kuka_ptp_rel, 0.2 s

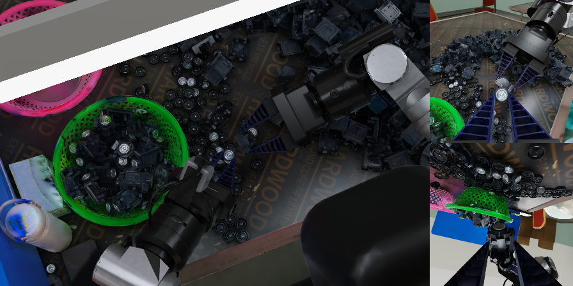R joints -25 -30 10 -86 -93 77 -3, 358 -39 150, 5 87 -50, -97 -7 -23, 40. L joints -5 50 -32 -132 -138 -27 -88, 333 16 196, 53 -77 -35, -80 -59 8, 23. Camera 100 142 1211, 25 -11 -96, -41 -91 0

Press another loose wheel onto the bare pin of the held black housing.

R: GRIP(14.6)
L: PTP_REL {A1 -0.85, A2 -0.51, A3 -1.12, A4 1.41, A5 0.68, A6 2.06, A7 0.98}
L: GRIP(4.3)
